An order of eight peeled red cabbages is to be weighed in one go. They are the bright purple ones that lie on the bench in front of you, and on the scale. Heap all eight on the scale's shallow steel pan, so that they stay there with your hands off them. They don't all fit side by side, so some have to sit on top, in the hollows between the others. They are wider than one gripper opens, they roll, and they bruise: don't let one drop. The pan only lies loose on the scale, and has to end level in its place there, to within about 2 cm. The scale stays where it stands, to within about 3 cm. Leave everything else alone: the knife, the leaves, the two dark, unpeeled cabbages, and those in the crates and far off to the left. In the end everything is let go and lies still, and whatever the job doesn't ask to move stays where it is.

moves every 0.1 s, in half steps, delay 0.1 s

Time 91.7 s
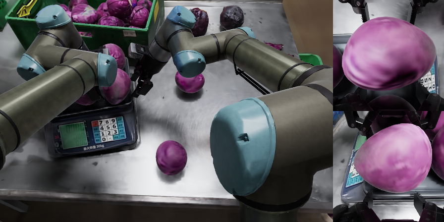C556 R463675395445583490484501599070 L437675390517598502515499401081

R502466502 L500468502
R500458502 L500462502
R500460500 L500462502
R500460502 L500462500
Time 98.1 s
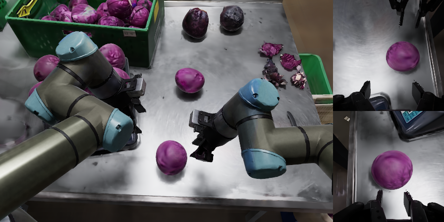C556 R514680337462592506515500599038 L477672350537593497490500401070

L531578441499508494500
L513536471
L503508492
hold
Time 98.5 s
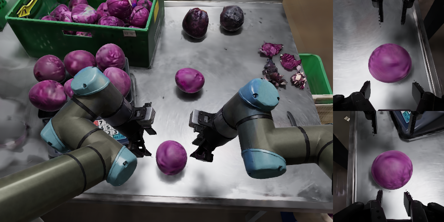C556 R514680337462592506515500599038 L481682342539592495486500401070

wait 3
R500512500 L500512500
R500524500 L500524500
R500534500 L500534500
R500536500 L500534500
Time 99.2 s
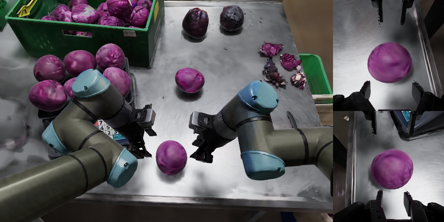C556 R514683338462592506515500599038 L481685342539592495486500401070

R500536500 L500534500
R500536500 L500534500
R500534500 L500534500
R500532498 L500532500
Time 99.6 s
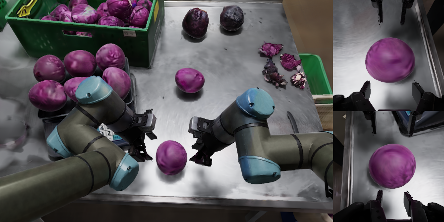C556 R514689338462592506515500599038 L481691342539592495486500401070

R498532498 L500532500
R498532500 L500532500
R498534500 L500534500
R500534500 L498534500
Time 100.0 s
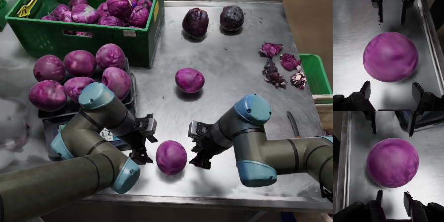C556 R514695338462592506515500599038 L481697342539592495486500401070

R498536498 L498534500
R498534498 L500534500
R498534498 L500534500
R498532500 L500532500
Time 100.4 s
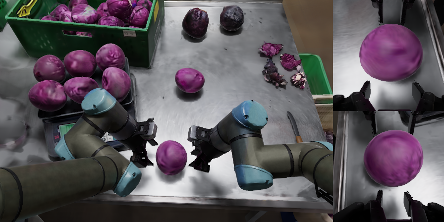C556 R514701338462592506515500599038 L481703343539592495486500401070

R498522500 L498520498
R498512498 L500510500
R492506499 L510506497
R484508500 L520508498
